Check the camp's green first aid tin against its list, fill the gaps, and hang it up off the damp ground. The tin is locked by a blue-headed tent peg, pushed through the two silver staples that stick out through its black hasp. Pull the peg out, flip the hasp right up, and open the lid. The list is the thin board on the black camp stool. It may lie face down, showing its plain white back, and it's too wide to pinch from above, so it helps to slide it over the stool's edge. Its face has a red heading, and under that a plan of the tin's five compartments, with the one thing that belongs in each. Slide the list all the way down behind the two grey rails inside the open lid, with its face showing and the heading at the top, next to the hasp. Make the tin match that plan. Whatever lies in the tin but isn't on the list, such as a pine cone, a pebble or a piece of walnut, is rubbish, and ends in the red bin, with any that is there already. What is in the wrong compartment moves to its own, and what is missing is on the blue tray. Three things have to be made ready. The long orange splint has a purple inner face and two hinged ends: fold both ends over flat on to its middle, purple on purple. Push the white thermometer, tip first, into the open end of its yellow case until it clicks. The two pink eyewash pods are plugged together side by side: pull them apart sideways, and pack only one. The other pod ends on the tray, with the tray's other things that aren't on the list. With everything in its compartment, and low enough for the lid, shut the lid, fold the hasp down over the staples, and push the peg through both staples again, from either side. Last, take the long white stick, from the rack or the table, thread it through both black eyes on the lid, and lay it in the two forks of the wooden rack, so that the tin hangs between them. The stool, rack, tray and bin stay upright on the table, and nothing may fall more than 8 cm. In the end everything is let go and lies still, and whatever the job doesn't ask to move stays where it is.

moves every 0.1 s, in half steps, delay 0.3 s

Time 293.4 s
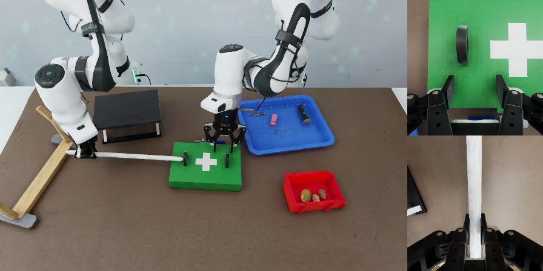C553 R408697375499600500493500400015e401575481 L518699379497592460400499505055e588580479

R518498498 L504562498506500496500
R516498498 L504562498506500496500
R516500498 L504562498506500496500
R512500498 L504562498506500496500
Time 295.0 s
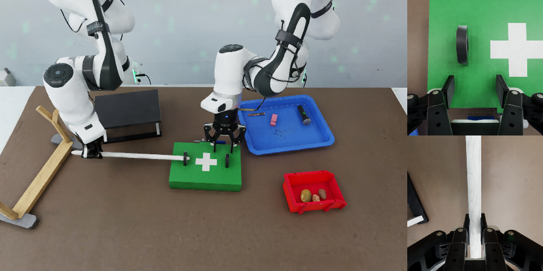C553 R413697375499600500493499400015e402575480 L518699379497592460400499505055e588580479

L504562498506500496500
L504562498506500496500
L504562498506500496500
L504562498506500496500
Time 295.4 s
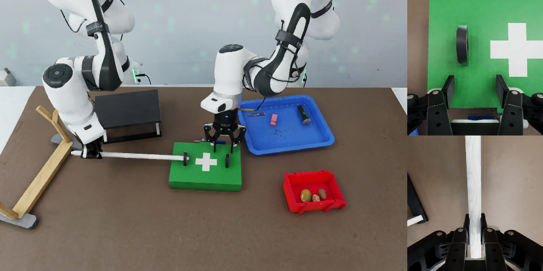C553 R412697375499600500493500400015e402575480 L518699379497592460400499505055e588580479

R512500500 L504562498506500496500
R520500500 L504562498506500496500
R540500501 L504562498506500496500
R558500499 L504562498506500496500
R572502499 L504562498506500496500
R578502499 L504562498506500496500
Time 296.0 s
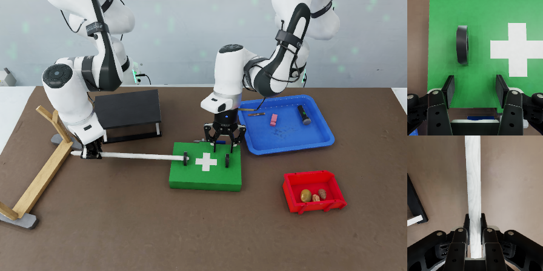C553 R413697374499600500493500400015e402575480 L518699379497592460400499505055e588580479

R576502499 L504562498506500496500
R572502499 L504562498506500496500
R570502497 L504562498506500496500
R568502497 L504562498506500496500
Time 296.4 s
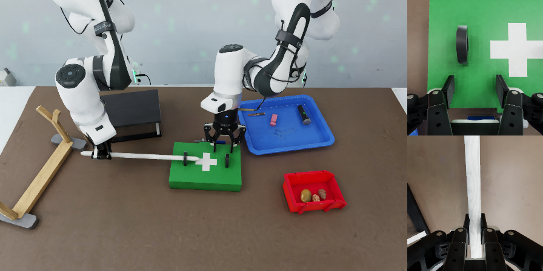C553 R422697374500600500492500400015e404576479 L518699379497592460400499505055e588580479

R566502497502500502490 L504562498506500496500
R562502499 L504562498506500496500
R550502499 L504562498506500496500
R540502499 L504562498506500496500
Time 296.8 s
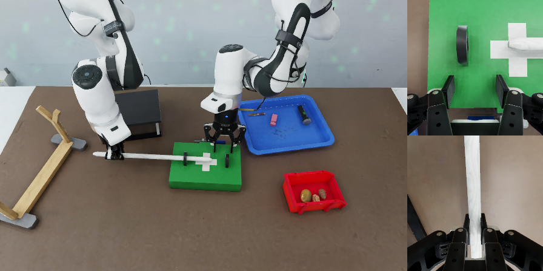C553 R433697374500600500492500400015e406577477 L518699379497592460400499505055e588580479

R528502498 L504562498506500496500
R522502500 L504562498506500496500
R514502500 L504562498506500496500
R510502500 L504562498506500496500
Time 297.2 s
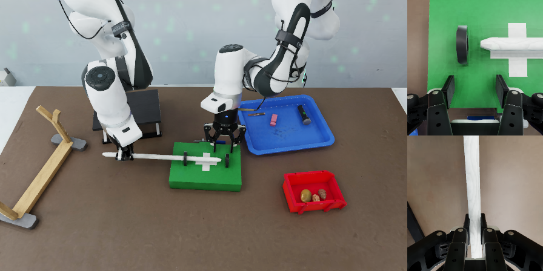C553 R440697373500600501491501400015e408578475 L518699379497592460400499505055e588580479

R508502500 L504562498506500496500
R506502502 L504562498506500496500
R506502502 L504562498506500496500
R504502502 L504562498506500496500
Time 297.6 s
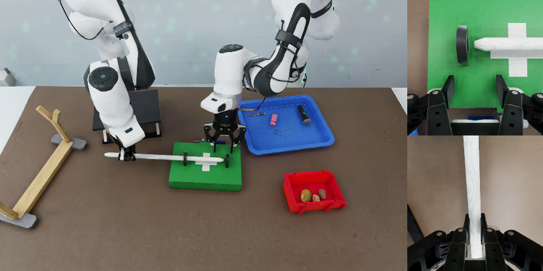C553 R441697373500600501491501400015e408578475 L518699379497592460400499505055e588580479

L504562498506500496500
L504562498506500496500
R496500500 L504562498506500496500
R496500500 L504562498506500496500
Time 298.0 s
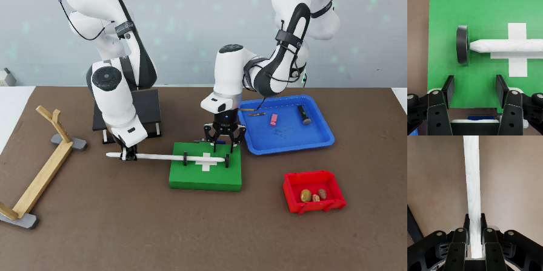C553 R442697373499600501492501400015e409578475 L518699379497592460400499505055e588580479

R496500500 L504562498506500496500
R496500500 L504562498506500496500
R496500500 L504562498506500496500
R496500500 L504562498506500496500
R498500500 L504562498506500496500
R502500500 L504562498506500496500
R508500498 L504562498506500496500
R514500498 L504562498506500496500
R520500498500500498490 L504562498506500496500
R524500498 L504562498506500496500
R536500496 L504562498506500496500
R546498497 L504562498506500496500
